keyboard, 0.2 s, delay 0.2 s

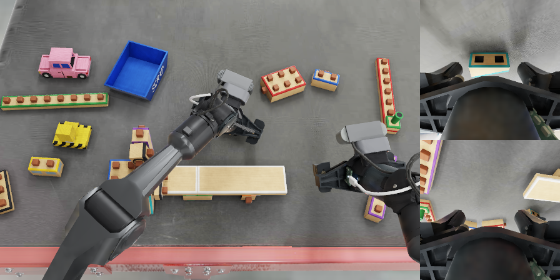R 284 708 318, -11 82 56, -98 0 -19, 77. L 79 808 476, 23 86 45, -89 0 45, 85. Camera 840, 3 88 47, 100 -3 0

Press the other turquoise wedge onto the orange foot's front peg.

L> d1 f2 w1
